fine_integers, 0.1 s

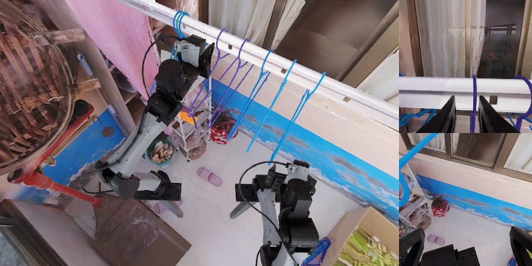R 25 -277 1312, 84 -28 -47, -27 -96 9, 98. L 338 11 1577, 85 -50 19, -51 -86 1, 28. Camera -199 15 2034, 45 3 -89, 2 -100 -2
2515,-27712,131213,25022,-2744,14792,9807,33790,1096,157697,17156,-4591,20726,2801

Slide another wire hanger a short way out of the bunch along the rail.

2514,-27715,131212,25026,-2735,14792,9820,35687,6677,156358,17618,-4595,20580,1417
